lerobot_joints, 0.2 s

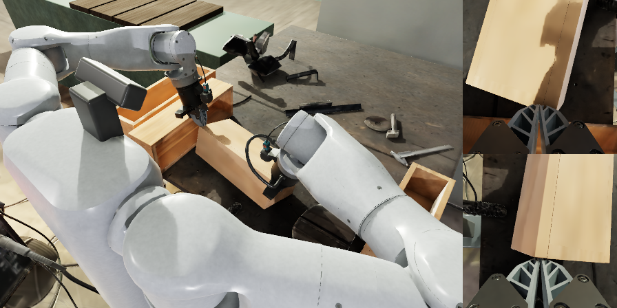R joints 4 -27 -11 -124 34 47 41, 366 -102 110, 25 32 -91, 96 1 26, 0. L joints 2 -25 0 -104 -22 42 -67, 408 204 111, 11 -26 -96, -99 -13 -8, 0. Camera -103 -355 706, 55 48 -68, 66 -76 0
{"right_j1.pos": 3.6, "right_j2.pos": -26.6, "right_j3.pos": -10.8, "right_j4.pos": -123.6, "right_j5.pos": 33.6, "right_j6.pos": 46.8, "right_j7.pos": 41.1, "right_grip.pos": 0, "left_j1.pos": 2.5, "left_j2.pos": -24.6, "left_j3.pos": 0.3, "left_j4.pos": -104.3, "left_j5.pos": -22.2, "left_j6.pos": 41.9, "left_j7.pos": -67.2, "left_grip.pos": 0}

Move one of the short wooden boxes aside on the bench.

{"right_j1.pos": 5.3, "right_j2.pos": -28.5, "right_j3.pos": -10.2, "right_j4.pos": -120.8, "right_j5.pos": 33.7, "right_j6.pos": 45.3, "right_j7.pos": 43.3, "right_grip.pos": 0, "left_j1.pos": 1.1, "left_j2.pos": -27.5, "left_j3.pos": -0.2, "left_j4.pos": -101.1, "left_j5.pos": -22.5, "left_j6.pos": 40.8, "left_j7.pos": -69.2, "left_grip.pos": 0}
